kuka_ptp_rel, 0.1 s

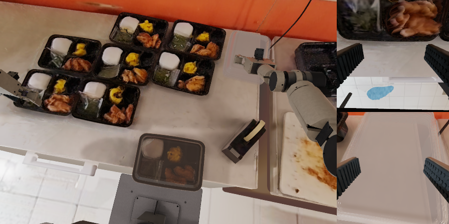R joints -4 93 89 26 -4 13 5, 738 -289 55, 73 2 -68, 3 -100 0, 76. L joints -142 -63 125 -115 -66 132 -62, 384 451 128, 1 -1 -100, -1 -100 1, 76. Camera 192 -61 764, 35 7 -94, 17 -98 -1

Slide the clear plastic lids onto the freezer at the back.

R: PTP_REL {A1 0.88, A2 0.02, A3 -0.01, A4 1.82, A5 -0.20, A6 -0.94, A7 0.25}
